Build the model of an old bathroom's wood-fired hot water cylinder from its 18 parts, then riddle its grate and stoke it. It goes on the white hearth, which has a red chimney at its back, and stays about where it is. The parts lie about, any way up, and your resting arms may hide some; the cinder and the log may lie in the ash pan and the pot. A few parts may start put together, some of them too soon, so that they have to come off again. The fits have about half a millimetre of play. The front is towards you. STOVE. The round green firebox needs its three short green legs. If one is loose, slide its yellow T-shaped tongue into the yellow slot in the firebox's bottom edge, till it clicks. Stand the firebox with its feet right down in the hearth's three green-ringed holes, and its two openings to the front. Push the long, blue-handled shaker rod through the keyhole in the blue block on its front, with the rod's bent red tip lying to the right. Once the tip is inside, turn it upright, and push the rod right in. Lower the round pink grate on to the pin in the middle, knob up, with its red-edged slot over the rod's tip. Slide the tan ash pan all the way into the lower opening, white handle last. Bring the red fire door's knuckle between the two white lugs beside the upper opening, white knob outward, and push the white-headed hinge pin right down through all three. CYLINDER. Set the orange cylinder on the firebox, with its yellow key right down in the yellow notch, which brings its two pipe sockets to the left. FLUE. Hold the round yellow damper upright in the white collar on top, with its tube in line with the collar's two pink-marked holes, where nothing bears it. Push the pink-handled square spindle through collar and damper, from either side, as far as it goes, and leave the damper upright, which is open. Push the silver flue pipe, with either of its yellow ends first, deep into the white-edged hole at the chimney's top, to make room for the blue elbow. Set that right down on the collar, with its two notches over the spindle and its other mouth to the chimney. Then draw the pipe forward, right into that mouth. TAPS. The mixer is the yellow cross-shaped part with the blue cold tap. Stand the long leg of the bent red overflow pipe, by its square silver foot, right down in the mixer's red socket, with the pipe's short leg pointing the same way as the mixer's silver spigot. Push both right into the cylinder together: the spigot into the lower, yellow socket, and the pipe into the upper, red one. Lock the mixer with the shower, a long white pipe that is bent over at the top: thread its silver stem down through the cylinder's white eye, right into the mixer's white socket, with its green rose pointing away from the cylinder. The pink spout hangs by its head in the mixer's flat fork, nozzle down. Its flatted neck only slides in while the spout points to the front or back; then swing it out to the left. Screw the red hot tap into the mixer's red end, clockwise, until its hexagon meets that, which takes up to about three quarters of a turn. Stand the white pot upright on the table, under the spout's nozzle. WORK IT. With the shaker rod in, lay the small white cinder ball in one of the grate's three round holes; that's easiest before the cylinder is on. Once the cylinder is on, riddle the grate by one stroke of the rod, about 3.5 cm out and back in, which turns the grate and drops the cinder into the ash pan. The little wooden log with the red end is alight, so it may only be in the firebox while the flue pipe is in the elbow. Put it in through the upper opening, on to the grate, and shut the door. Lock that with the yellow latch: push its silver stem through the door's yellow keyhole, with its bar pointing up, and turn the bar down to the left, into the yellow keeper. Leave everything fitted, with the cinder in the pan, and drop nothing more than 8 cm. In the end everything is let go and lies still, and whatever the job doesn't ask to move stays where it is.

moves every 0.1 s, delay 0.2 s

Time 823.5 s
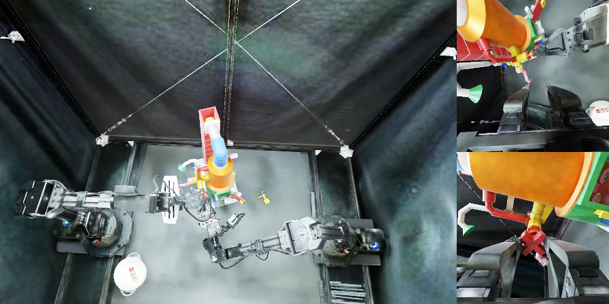C564 R485759333474500597480402495026 L469745327527589536503536407026

R498503504493501520500 L502501501
R498503504494501520500 L502501501
R498503505494501520500 L502500501
R498502504494501520500 L502501501
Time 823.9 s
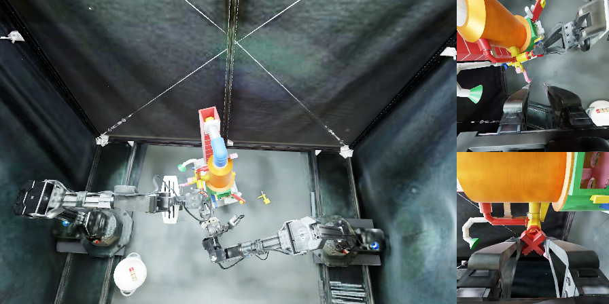C564 R485759334474501597503400502026 L469745327527589536503536407026

R498502503494500520500 L502501501
R498502502494500520500 L502500501
R498502503494500520500 L502501501
R499502503494501520500 L502500501
